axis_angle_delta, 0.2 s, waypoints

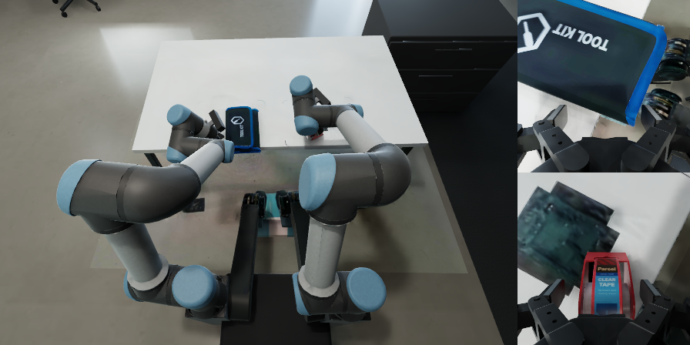R 653 -155 51, 18 -29 -94, -86 -52 -1, 85. L 569 211 29, 21 -45 -87, -90 -43 1, 85. Camera -127 46 960, 52 2 -86, 2 -100 -2

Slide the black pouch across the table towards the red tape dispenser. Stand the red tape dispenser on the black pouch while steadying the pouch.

right position: -0.1 -0.3 -0.6; rotation: -0.03 1.00 -0.06 0.3; gripper: 4.5
left position: 4.1 -3.9 0.0; rotation: 0.71 0.03 0.70 0.7
